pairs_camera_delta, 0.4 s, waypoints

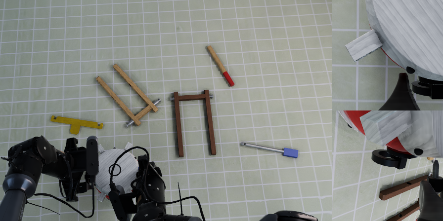R -37 138 982, -4 -38 92, -25 -89 -38, 11. L -188 156 1008, 34 32 88, 8 92 -37, 55. Camera 1074, 0 -37 -93

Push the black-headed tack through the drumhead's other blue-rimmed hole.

R: position x=-5 y=+1 z=+2 rotation rx=-0.2 ry=+0.0 rz=+0.1 grip=-11 | L: position x=+3 y=+0 z=-1 rotation rx=+0.0 ry=-0.1 rz=-0.1 grip=+1
